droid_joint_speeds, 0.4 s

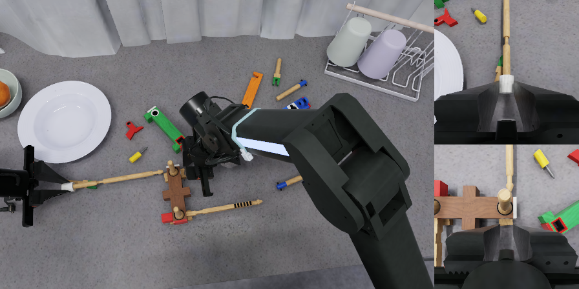R joints 25 137 85 -22 -20 124, 400 1 38, 6 43 -90, 99 -11 1, 18. L joints 19 150 113 -66 38 -61, 435 273 41, -5 -64 -77, -99 11 -3, 19. Camera 157 6 756, 36 -11 -92, -29 -96 1

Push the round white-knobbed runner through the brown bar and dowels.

[0.02, 0.02, 0.02, 0.00, 0.00, 0.02, 0.80, 0.00, 0.01, 0.00, 0.00, -0.01, 0.00, 1.00]
